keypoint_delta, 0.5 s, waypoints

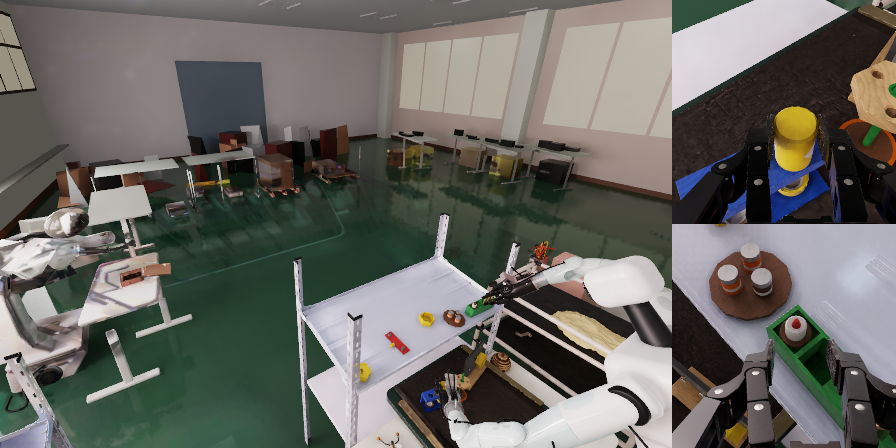R 746 1026 1312, -75 62 22, 18 -13 98, 39. L 497 1298 1044, 15 46 87, 99 -1 -16, 32. Camera 1421, 0 42 91, 100 0 0

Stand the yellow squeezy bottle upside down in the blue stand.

R491507502500501495501499504 L500499501514500499487500503
